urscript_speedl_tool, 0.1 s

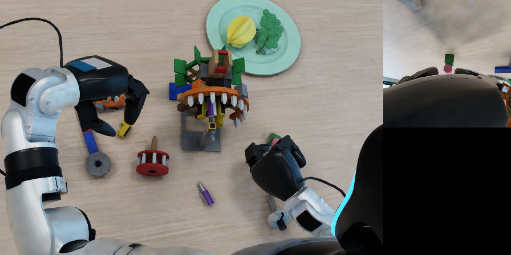R 304 676 278, 34 66 66, -92 9 39, 25, tips -34 69 133, -34 99 125, -59 42 53. L -11 545 251, 40 78 -48, 77 0 64, 20, tips 24 69 118, 25 98 120, 54 44 49. Camera 728, 17 89 42, 98 -19 0

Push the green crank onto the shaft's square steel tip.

speedl(in_tool([-0.002, -0.004, 0.039, -0.07, -0.09, 0.07]), a=5) # right
rq_move(171) # right
set_thumb([0.000, 0.000, 0.000]) # right
set_index([0.000, 0.000, 0.000]) # right
set_middle([0.000, 0.000, 0.000]) # right
speedl(in_tool([0.000, 0.000, 0.000, 0.00, 0.00, 0.00]), a=5) # left
rq_move(185) # left
set_thumb([0.000, 0.000, 0.000]) # left
set_index([0.000, 0.000, 0.000]) # left
set_middle([0.000, 0.000, 0.000]) # left
